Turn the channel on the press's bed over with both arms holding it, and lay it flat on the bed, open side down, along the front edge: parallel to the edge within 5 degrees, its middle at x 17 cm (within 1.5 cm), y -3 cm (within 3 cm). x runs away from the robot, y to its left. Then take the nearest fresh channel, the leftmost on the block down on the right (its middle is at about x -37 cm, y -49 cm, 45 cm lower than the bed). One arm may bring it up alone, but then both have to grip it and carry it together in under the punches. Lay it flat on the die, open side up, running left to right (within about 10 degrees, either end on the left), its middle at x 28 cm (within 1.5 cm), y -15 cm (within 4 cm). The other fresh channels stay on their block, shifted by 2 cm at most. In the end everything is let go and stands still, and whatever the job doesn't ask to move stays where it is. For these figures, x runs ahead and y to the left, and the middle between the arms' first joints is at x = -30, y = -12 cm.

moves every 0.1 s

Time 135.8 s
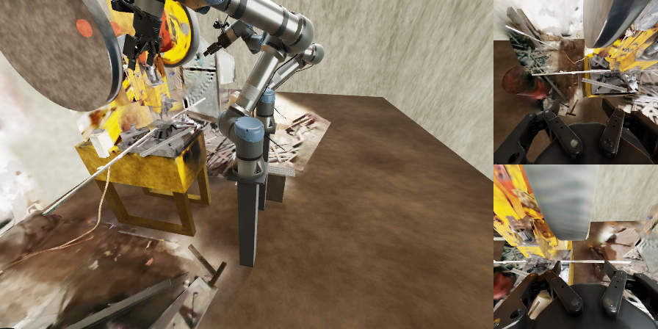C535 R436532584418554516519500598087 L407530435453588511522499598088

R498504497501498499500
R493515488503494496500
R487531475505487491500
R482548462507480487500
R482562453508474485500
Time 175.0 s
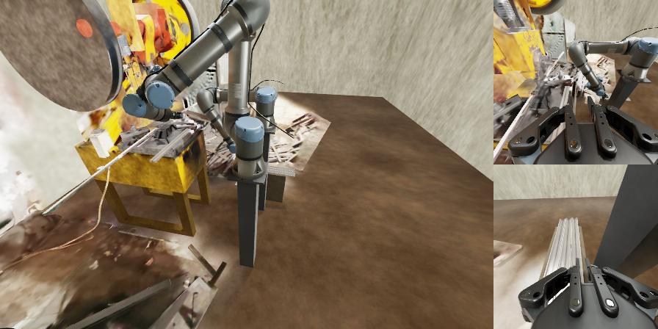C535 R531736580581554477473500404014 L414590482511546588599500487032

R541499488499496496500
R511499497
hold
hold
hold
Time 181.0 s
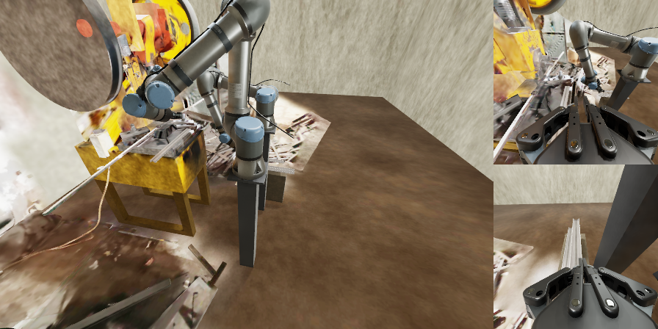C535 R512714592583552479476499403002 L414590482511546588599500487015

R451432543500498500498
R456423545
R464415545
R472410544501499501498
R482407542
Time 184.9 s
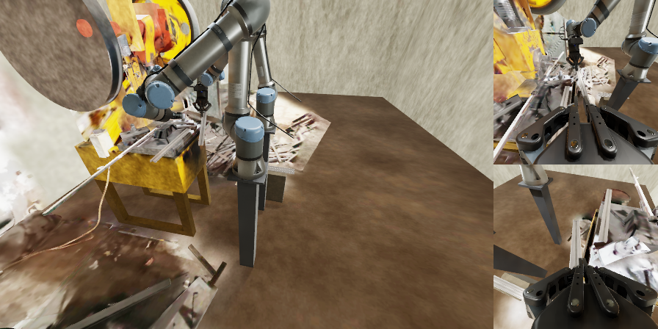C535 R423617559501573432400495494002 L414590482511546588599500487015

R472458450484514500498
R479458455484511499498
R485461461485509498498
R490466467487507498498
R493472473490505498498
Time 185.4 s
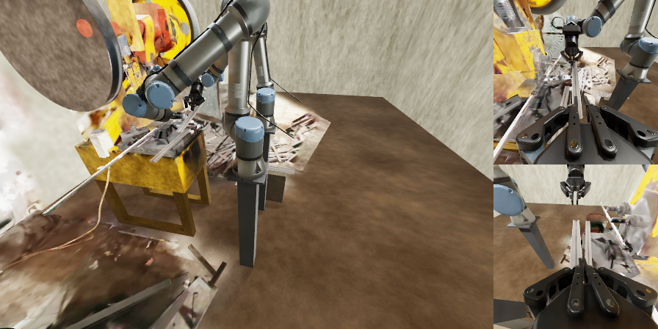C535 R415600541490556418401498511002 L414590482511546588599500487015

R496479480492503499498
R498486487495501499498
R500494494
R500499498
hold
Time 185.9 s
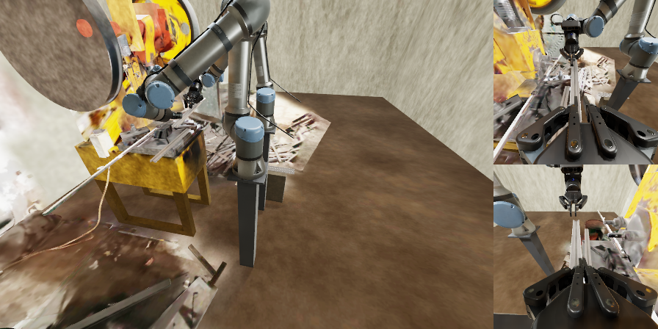C535 R414596537489551415401500513002 L414590482511546588599500487015

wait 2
L500504501501500499500
L501507502502500499500
L501509503503500499500
L501506502
L500506501
L500507501502500500500
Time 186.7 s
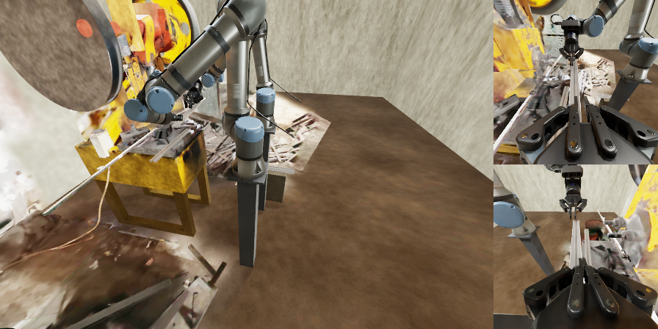C535 R414596537489551415401500513002 L414592483512543589599500487015

L500508501
L500507501
L501505501
L501505501
L500505501
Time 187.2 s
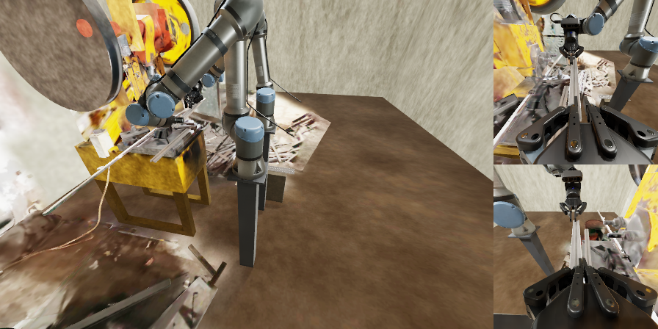C535 R414596537489551415401500513002 L414595483512542590599500487015

L500505500
L500504501
L501504501501500500500
L500504500
L500504500
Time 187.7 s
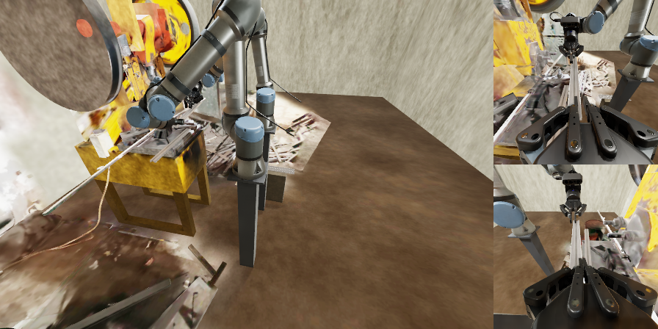C535 R414596537489551415401500513002 L414597483512541590599500487015

L500503500
L500503500
L500502501
L500503500
L501503501
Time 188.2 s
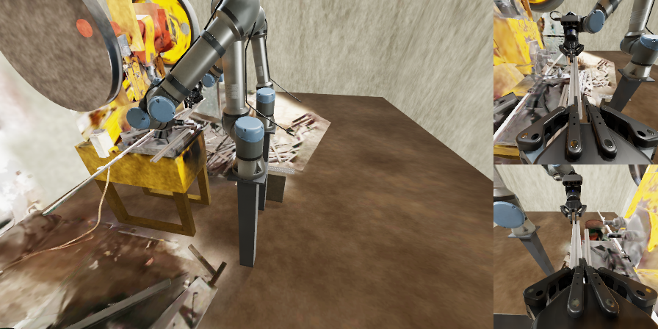C535 R414596537489551415401500513002 L414598483511541590599500487015

L501503500
L500503500
L500503500
L500503500
L501502501500500500486
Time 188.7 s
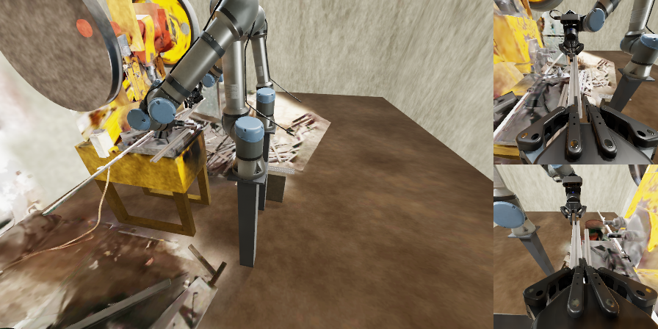C535 R414596537489551415401500513002 L414599483511541590599500487015

L500502500500500500486
L500501500500500500486
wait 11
R497500502 L497501502
R495501503 L494501504
R490503506 L490501506
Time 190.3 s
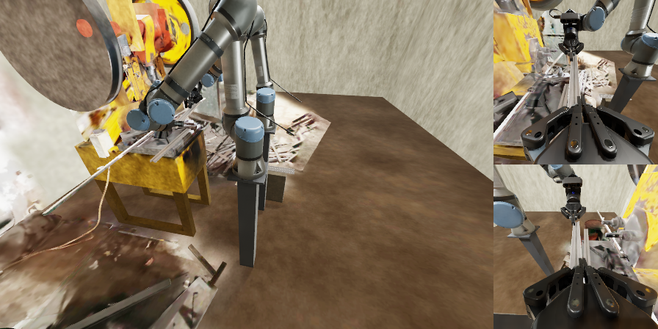C535 R413596537489551415401500513002 L413599484511541590599501487003

R489504507 L489501507
R487505508499500500498 L487502508499500500498
R487504508 L487502508
R486504508498501500498 L486502508
R487504508 L487502508499500500498
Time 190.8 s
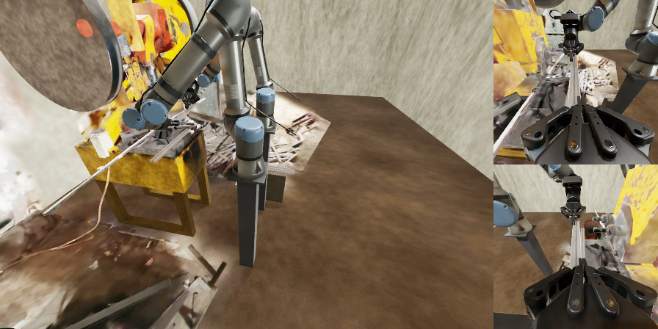C535 R407598540489550414401500513002 L407600487511542590599501487003

R487504508 L487502508
R487504508499500500498 L487502508
R486504508 L487502508499500500498
R487504508498500500498 L487502508
R487504508 L487502508
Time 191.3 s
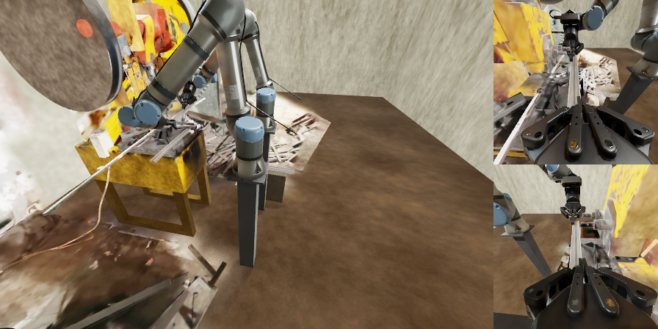C535 R401600544489549413401500513002 L401601491511544589599501487003

R487504508 L486502508499500500498
R486504507 L486502507
R486503507499500501498 L486501507
R486503506 L486501506
R486503506 L486501507
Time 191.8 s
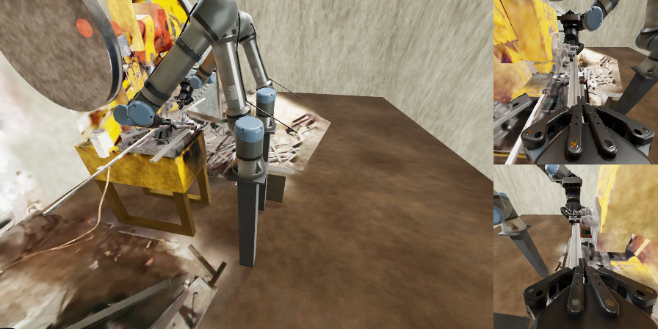C535 R394601547488547413401500513002 L394602493511545589599501487003

R485503505 L485502505
R485502505 L485502505499500499498
R485503504 L485502504
R485503504 L485503504
R487507502 L487506503
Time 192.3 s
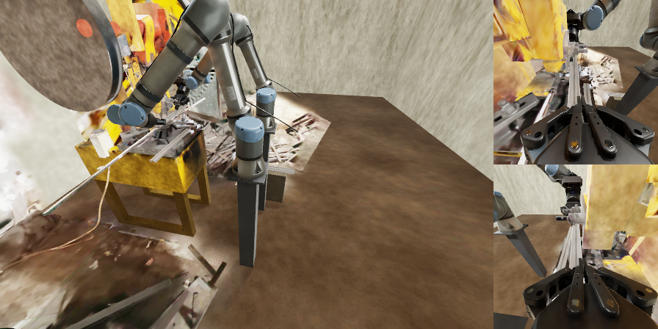C535 R387602548488547413401500513002 L387603495512546588599500487003

R488509501 L488509502
R492513500 L492513500
R495514498 L495514498
R498516497 L498515497
R499516497 L499516497
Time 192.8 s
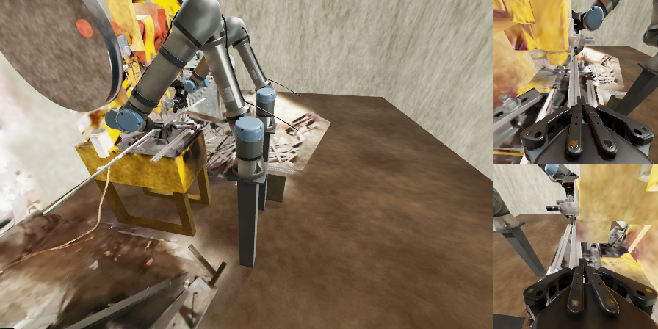C535 R384608548488547413401499513002 L384608495512546588599500487003

R497516497 L497516497
R496514497 L495514497
R493511496500501499498 L491510496500501500498
R492507497 L489507497
R493504497 L490504498
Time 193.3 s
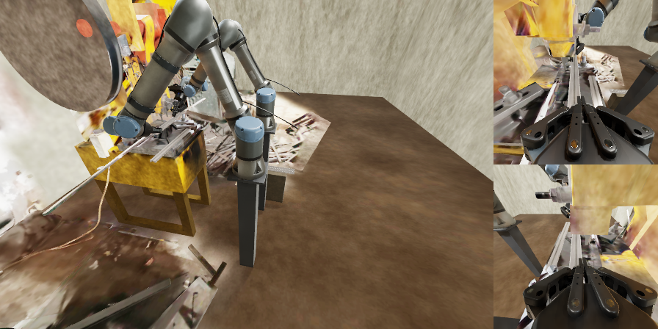C535 R382613546488547413401500514002 L381613493513546588599500486003

R493502498500501500498 L492502499500501500498
R493501498 L491500499
R493501498500502500498 L491500498500502500498
R495501499 L494501499
R496501499 L495501499
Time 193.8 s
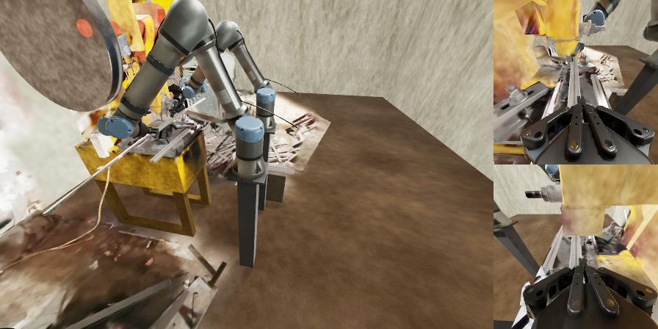C535 R379613546486547413401500516002 L377614492514546588599500484003

R496501499 L495501500
R495500499500501500498 L494500499500501500498
R495500499 L494500499
R496500499 L495500499
R497502499 L496502499
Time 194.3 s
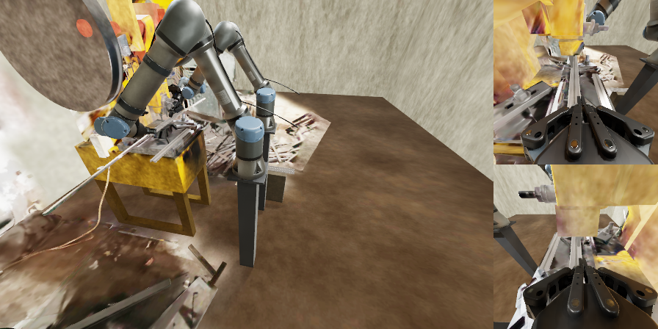C535 R377613545485547413401500517002 L375614492515546588599500483003

R497502499 L496502499
R497503499500501500498 L497502499500501500498
R498502499 L497502499
R499502500 L498502500
R499502500 L498502500
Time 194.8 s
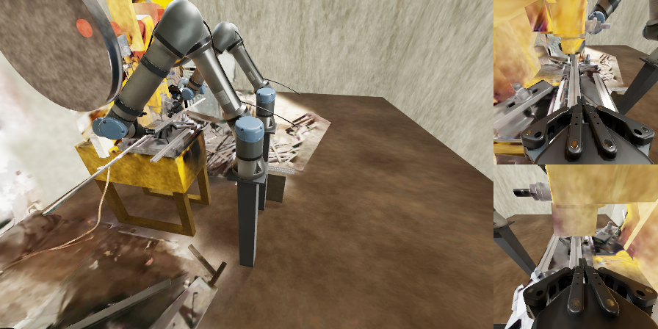C535 R376614545484547413402500518002 L373615492515546588598500482003

R498502500 L498502500
R498503499 L498502499
R498502499 L498502499
L498501500
R500502500 L499501500
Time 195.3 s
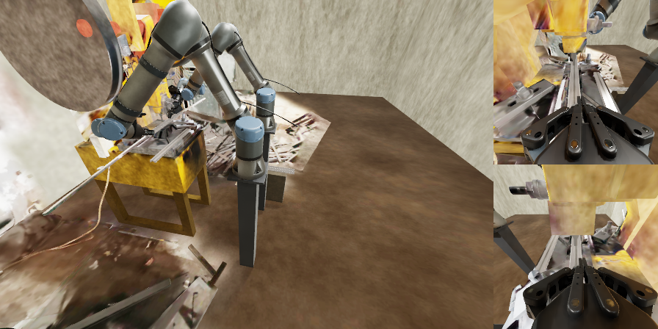C535 R375614545484547413402500518002 L373615491516546588598500482003

R500503500 L499502500
R500504500 L500503500
R500504499 L500503499
R500503499 L500503499
R500503499 L500503499
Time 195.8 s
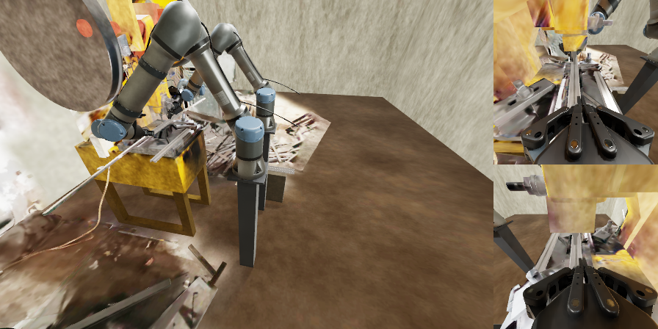C535 R375616544484547413402500518002 L372616491515546588598500482003

R500502500 L500502500
hold
hold
hold
R500501500500501499514 L500500500500501500514
R500501500500501499512 L500500500500501500512
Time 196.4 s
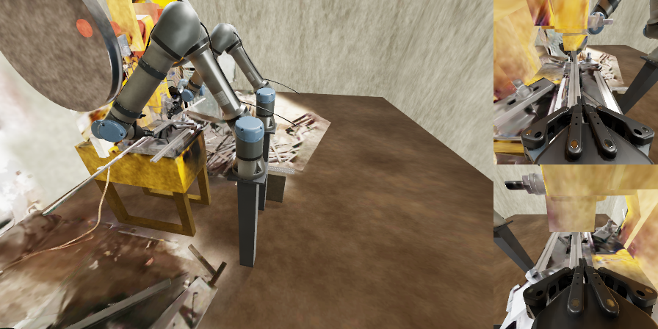C535 R375616544484547413402500518008 L372616491516546588598500482008

R500501500500501500511 L500500500500501500512
hold
hold
hold
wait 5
R501496501 L500495499
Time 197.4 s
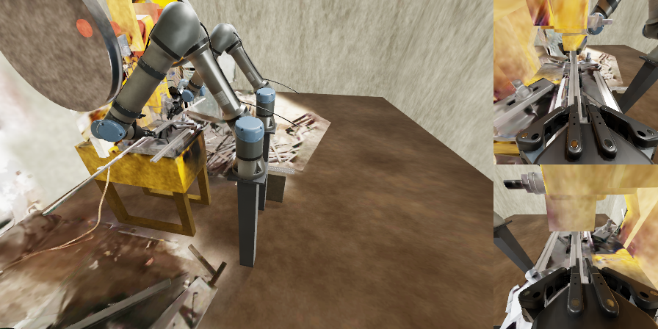C535 R375616544483547413402500519014 L372616491516545588598500482015

R501492502 L500491498
R501487505 L499487494
R501484508 L497487491
R501483509 L497487489
R501487507 L498490492
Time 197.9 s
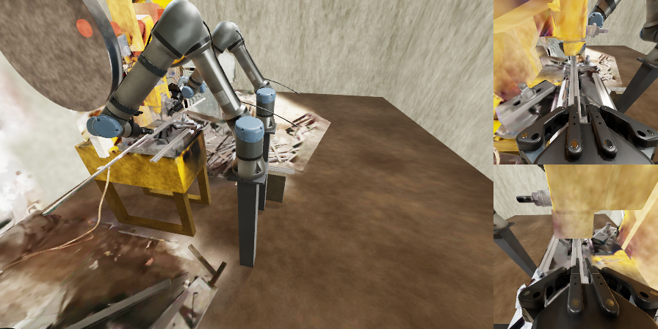C535 R376611546484547413402500519014 L372612488517545588598500481015

R500491506 L498493492
R500493506 L498496493
R500493506 L498496492
R500493506 L498496493
R500494505 L498496493
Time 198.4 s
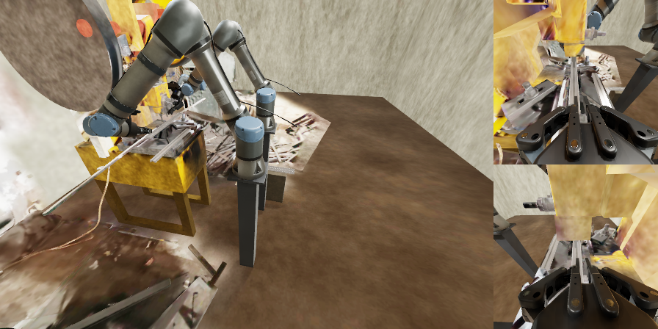C535 R376609549484547413402500519014 L371610486517545588598500481015

R500494505 L498496494
R500495504 L499497495
R500495504 L499497495
R500495503 L499497495
R500496503 L498497496
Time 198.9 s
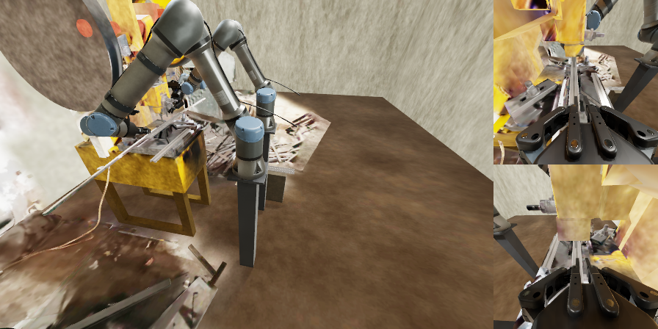C535 R377608550484547413402500519014 L371609484517545588598500481015

R499496503500500500526 L498498497500499500540
R499496503500500500526 L499498497500499500540
R499496502500500500525 L499498496500500500540
R500496502500500501511 L500498497500500500538
R500496503 L499498497500500500526
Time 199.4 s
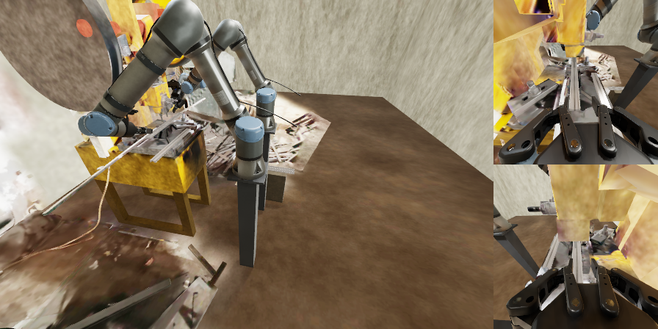C535 R377607551484547413402501519040 L371609482516545588598500482056

R500496503 L500499497500500500514
R500497503 L499499497
R500496502 L499499496
R500496503 L499499497
R500496503 L499499497
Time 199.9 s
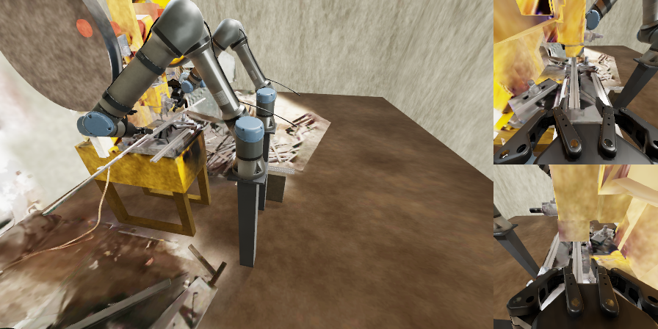C535 R377606551484547413402501519039 L370608481517545588598500481065

R500497503 L499499497
R499496502 L499499497
R499497502 L500499498
R499497501
R500498501
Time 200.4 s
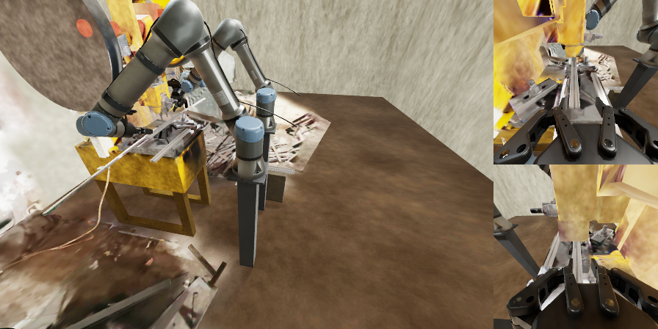C535 R377606552484547413402500519039 L370608481517545588598500481065

R500498501
hold
hold
hold
hold
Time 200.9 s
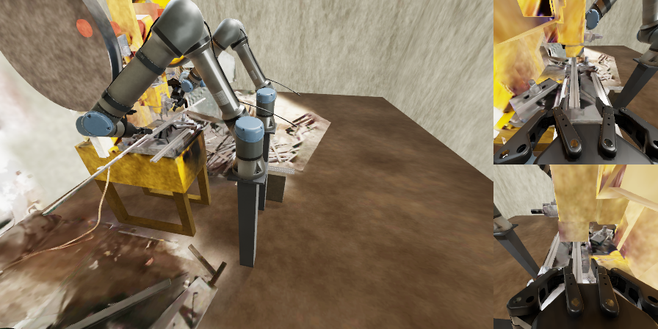C535 R377606552484547413402500519039 L370608481517545588598500481065

hold
hold
hold
hold
hold
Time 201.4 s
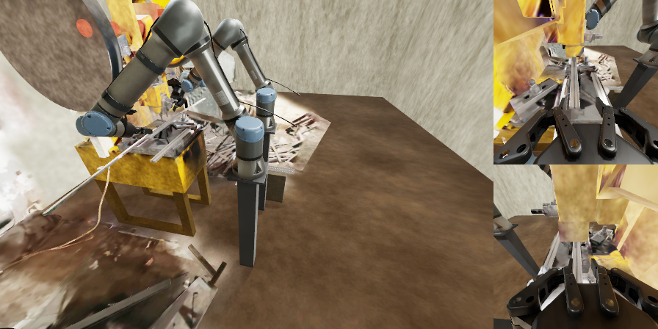C535 R377606552484547413402500519039 L370608481517545588598500481065

hold
hold
hold
hold
hold
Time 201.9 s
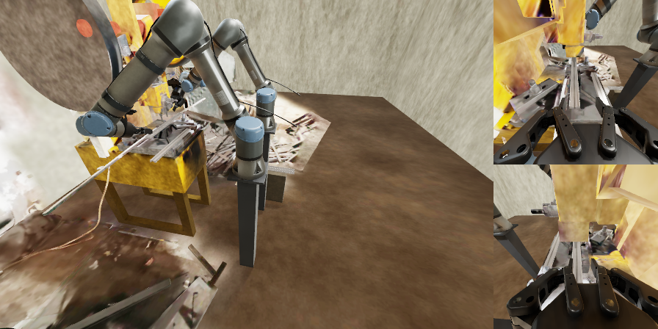C535 R377606552484547413402500519039 L370608481517545588598500481065

done
